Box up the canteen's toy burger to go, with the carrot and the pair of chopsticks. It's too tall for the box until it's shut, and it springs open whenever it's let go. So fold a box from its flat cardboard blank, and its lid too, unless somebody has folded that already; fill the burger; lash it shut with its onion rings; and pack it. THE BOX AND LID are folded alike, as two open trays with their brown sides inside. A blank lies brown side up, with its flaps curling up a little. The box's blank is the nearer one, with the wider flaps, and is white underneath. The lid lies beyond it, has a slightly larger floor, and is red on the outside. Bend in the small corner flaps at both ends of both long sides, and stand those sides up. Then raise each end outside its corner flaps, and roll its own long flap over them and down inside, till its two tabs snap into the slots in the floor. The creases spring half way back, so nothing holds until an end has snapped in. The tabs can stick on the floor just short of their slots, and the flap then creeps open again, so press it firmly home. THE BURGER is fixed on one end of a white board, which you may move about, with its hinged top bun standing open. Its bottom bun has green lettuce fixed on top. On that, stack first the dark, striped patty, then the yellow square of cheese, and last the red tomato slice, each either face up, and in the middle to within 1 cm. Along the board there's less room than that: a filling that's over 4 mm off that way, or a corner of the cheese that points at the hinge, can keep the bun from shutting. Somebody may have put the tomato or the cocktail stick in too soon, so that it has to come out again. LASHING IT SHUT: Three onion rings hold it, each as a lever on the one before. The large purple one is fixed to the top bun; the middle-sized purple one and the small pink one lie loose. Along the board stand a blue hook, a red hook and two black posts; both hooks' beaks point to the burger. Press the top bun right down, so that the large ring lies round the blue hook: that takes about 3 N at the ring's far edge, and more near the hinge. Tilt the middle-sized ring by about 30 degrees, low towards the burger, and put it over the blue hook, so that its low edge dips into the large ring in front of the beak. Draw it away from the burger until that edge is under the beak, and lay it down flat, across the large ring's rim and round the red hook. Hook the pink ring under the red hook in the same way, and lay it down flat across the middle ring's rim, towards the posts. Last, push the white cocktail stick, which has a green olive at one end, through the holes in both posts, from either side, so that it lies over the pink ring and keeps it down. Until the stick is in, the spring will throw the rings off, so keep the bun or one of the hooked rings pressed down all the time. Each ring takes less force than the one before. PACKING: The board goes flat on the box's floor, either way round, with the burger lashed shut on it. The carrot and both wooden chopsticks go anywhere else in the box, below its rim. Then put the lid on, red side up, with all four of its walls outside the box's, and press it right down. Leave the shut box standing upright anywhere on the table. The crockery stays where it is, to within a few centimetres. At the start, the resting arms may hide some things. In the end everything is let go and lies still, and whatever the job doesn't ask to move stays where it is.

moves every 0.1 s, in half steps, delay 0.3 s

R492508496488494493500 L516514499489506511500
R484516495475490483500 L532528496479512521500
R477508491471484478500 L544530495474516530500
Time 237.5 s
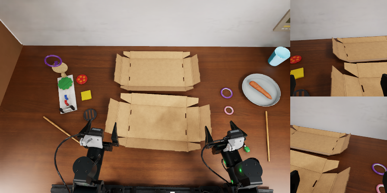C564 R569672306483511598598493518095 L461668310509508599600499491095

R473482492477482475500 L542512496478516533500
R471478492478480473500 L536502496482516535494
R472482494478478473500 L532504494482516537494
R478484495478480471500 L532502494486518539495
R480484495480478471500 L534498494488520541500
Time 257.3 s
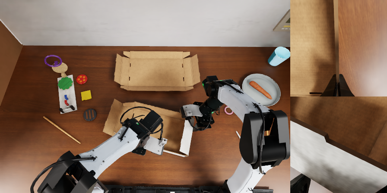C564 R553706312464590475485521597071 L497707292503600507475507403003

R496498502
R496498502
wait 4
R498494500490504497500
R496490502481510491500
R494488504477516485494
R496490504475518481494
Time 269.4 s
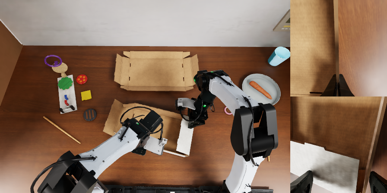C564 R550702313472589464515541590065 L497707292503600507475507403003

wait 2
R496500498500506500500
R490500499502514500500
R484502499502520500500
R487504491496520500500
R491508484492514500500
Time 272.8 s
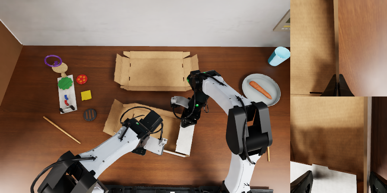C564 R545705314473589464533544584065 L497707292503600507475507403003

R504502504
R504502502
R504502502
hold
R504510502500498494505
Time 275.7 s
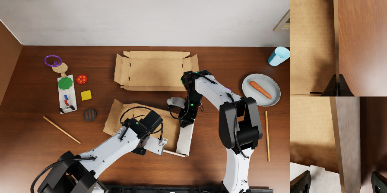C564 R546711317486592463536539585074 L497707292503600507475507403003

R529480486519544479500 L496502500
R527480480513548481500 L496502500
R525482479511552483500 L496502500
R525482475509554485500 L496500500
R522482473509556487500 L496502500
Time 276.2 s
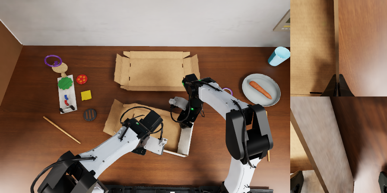C564 R549712317490598481558521579086 L497707292503600507475507403003

R520482471507556490500 L496502500
R520482471507556490495 L496500500
R518484471507556490495 L496500500
R514484471507556490490 L494502500
R512486471505556488492 L496502500
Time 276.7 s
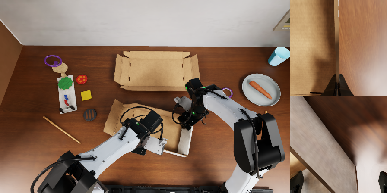C564 R551711315493599490580512559085 L497707292503600507475507403003

R508488471505558488488 L494502500
R508488471505558488490 L494502500
R506488472505560488488 L494500500
R504488472505560490489 L494500500
R503490474506562492488 L494502500
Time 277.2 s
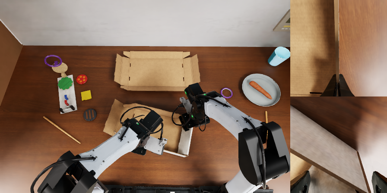C564 R551711311497600495596504527066 L497707292503600507475507403003

R501492476504562494488 L494502500
R497496478502562498488 L494502500
R495496482502558500488 L494502500
R497496484502544500488 L494502500
R503500486502530500488 L494500500
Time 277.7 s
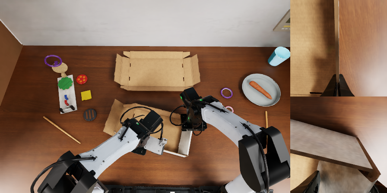C564 R549710309500600497600499496047 L497707292503600507475507403003

R509504485502518500488 L494502500
R509506485500510502488 L494502500
R509506485500504502489 L494502500
R507502488500502504493 L494502500
R503500488498502506500 L494500500
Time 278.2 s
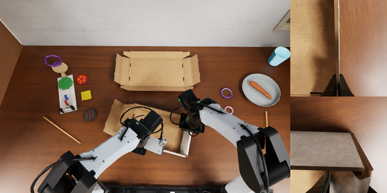C564 R549712308502600498597498475024 L497707292503600507475507403003

R501496488498502506500 L494502498
R501496488498502506500 L494502500
R499496488498502506500 L494500500
R499496488498502506500 L494502500
R499496488 L494500500
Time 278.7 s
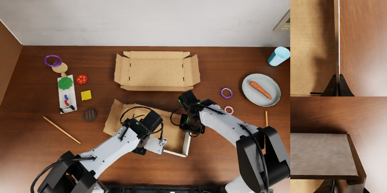C564 R550713308503600499597497475017 L497707292503600507476507403003

R499496488 L494502498
R497496490 L494502500
R498496492 L494502500
R498498494 L494502500
R498498496 L494500500
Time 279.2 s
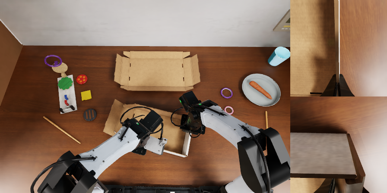C564 R550713308501600500597499474016 L497707292503600507475507403003

R498498496 L494500500
L494500500
R500498498500500500494 L494502500
R500500500500500500494 L494502500
R500500500500500500492 L494502500
R500500502500498500493 L494500500
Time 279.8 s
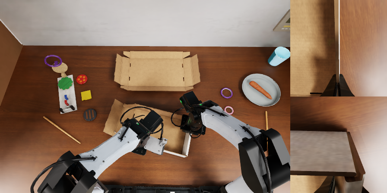C564 R550713307501600499597499474015 L497707292504600507475507403003

R496500504502498500495 L494502500
R496500504502498500495 L494502500
R496500502502498500495 L494502500
R496500502502498500504 L494502500
R496500502 L494500500
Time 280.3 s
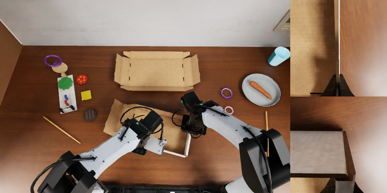C564 R550713307501600498596499473008 L497707292504600507475507403003

L494500500
L494500500
L494502500
L494502500
L494500500
L494502500
L494502500
L494500500
L494500500
L494500500
L494500500
R500500500 L494500500500500504514
R502502500 L494500500500500504513
R504500502 L496468502502500502508
R508498508 L498430506
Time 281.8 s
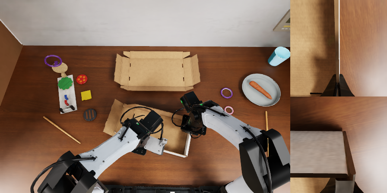C564 R550713306501600499596498473009 L497707292503600506476507403007

R510498507502506498500 L507424516510502495500
R511498509502506498500 L510426531515496489500
R510498507502506498500 L495442526512492491500
R508498508502506498500 L463454522508480496494
R508498508502506498500 L439460528508470494494
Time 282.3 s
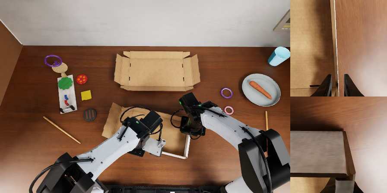C564 R549713305500600498597499476009 L495703289499600502476502403015

R508498508502506498500 L449464525510476493500
R506498508 L445474513506476496500
R506498506 L440482505502478498500
R504498506 L436484506500476498500
R504498506 L460482506502486498500
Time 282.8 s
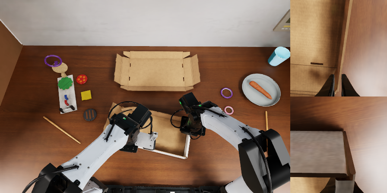C564 R549713305500600498597499476009 L487699292500600504490504401010

R502498506 L468482506504490498495
R502498506 L470484504504492496495
R502498506 L466484504504490498495
R500498504 L470484504502494498500
R500498504 L476484503504496498500
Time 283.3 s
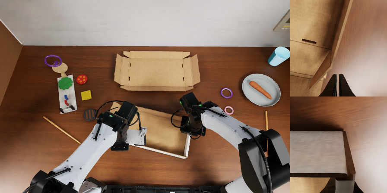C564 R550713306501600498597499474009 L477698293499600501506501400002

R500498504 L478484503504498498500
R500498504 L478484503504498498504
R500498504 L478484503504498498500
R500498504 L480484503
R500498504 L488484503
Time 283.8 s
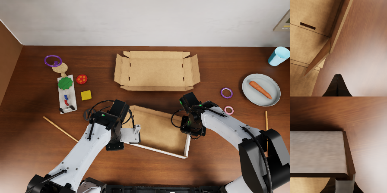C564 R550713306501600498597499474009 L472698293499600500514500401000

L492484502504504498500
L494484502504504498500
L494484504506504498500
L496484504506504498500
L496484504506504498500
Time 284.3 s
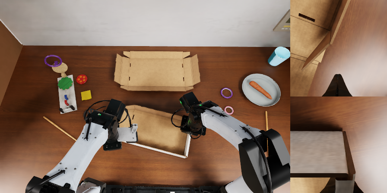C564 R550713306502600499596498474009 L470698293499600500516500401000

L496486504
L498490504
L500494504
L502494504
L502496504
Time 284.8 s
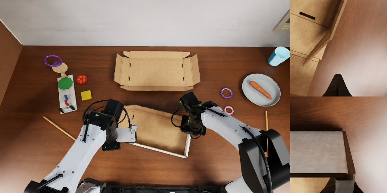C564 R550713306502600499596498474009 L469697293499600501515501401000

L500496504
L500496506
L502496506
L502496504
L502498504
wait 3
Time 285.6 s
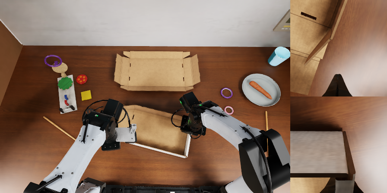C564 R550713306502600499596498474009 L469696293500600502515502401000

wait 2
L502520502500492500500
L504542504498482498500
L504562502496476498500
L501580486488472501500
L508562504488464501500
L518540527488456501500
L528522540492452500500
L539510552498450500500
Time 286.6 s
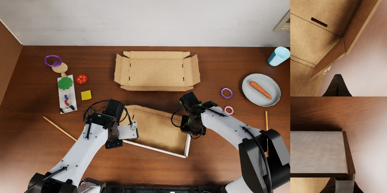C564 R550713306502600499596498474009 L471704297501600504526504404000

L527486557500450500500
L509468560500448500500
L506468570498454500500
L506482576498458500500
L503502552494470502500
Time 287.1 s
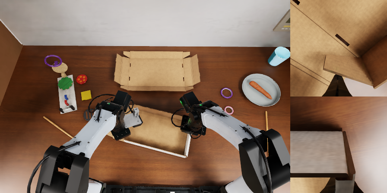C564 R550713306502600499596498474009 L475704307500600502550502413000

L505510550494472502500
L507510560494472502500
L510510572496472502500
L508510574496472502500
L508512576494472502500
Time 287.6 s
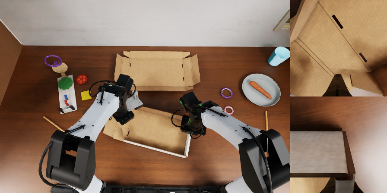C564 R550713306502600499596498474009 L478698321500600503566502425000

L508514574494472502500
L508522562496472502500
L505528550496472500500
L500554534494466500500
L497580522492458502500
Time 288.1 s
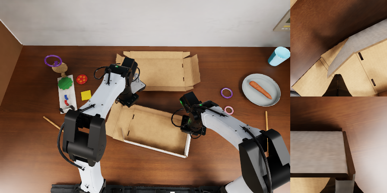C564 R550713306502600499596498474009 L481697338499600503576503436000

L493570480492452502500
L489550445492450502500
L491530420492448502500
L502502428498448502500
L487456445497462488500
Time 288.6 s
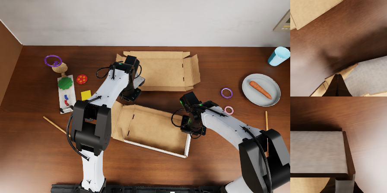C564 R550713306502600499596498474009 L482705343499600502588502453000

L471426452493476474500
L450430465490488465500
L435450480492494460500
L431476488492502458500
L433484490493508456500
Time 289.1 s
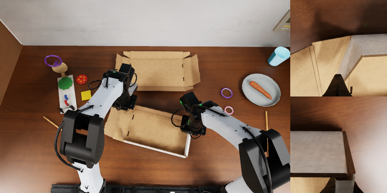C564 R550713306501600499597498474009 L478700331506600498597494476000

L450486497498510462500
L450490501498512460500
L446496499494512458500
L448506501494510462500
L456514503498510466500
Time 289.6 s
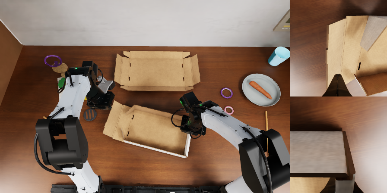C564 R550713306501600499597498474009 L463693328530595493594469484000

L466518502500512468500
L482544501501510476500
L496570500501508486500
L514590493499506490500
L521604481494504492500
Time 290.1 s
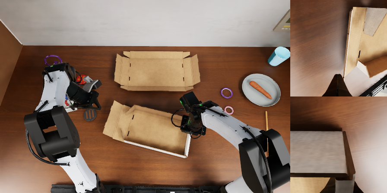C564 R550713306501600499597498474009 L452692328549586488585450485000

L521582477490504493500
L525566475488504493500
L529560478492504494500
L549552473490504495500
L566542464488502495500
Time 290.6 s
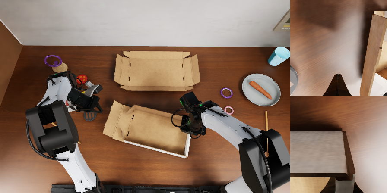C564 R550713306501600499597498474009 L452705329551585491583448482000

L572526466488500495500
L570510468490498495500
L561478474494496492514
L557452479495496490505
L555448481495496488515
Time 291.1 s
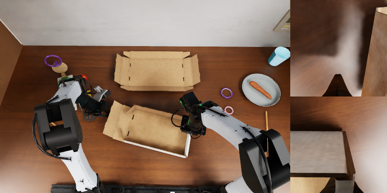C564 R550713306501600499597498474009 L461711326552584487582446480000

L557454477493496486514
L547472481495498488533
L539484482495498490524
L535492480496498492511
L537494478494498494500
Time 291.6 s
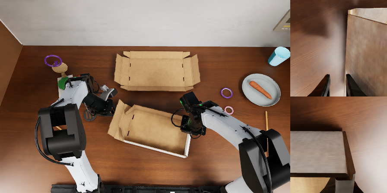C564 R550713306501600499596498473009 L471703325556582487580443481032

L531496478494500494500
L523500481496500494500
L517502483496500494500
L517502483496500496500
L515502483
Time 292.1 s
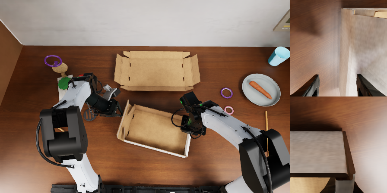C564 R550713306501600499596498473009 L474702324557581487579442482042

L515502483
L511500487
L508500494
L504500498
hold
